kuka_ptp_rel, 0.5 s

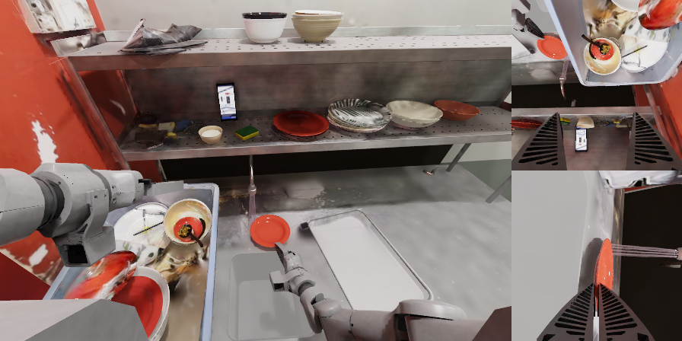R joints -54 -16 -82 -41 -26 -16 -40, 392 -67 30, 88 29 -37, 35 11 93, 4. L joints 118 52 -64 -168 44 -45 -71, 240 261 529, 78 -3 -62, 1 100 -3, 119. Base. Head 0 39. Camera -105 24 852, 78 0 -63, 0 -100 0

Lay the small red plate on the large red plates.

R: PTP_REL {A1 -1.10, A2 -9.99, A3 0.02, A4 -18.73, A5 -0.95, A6 -6.53, A7 3.12}
R: GRIP(0.0)
L: GRIP(119.8)
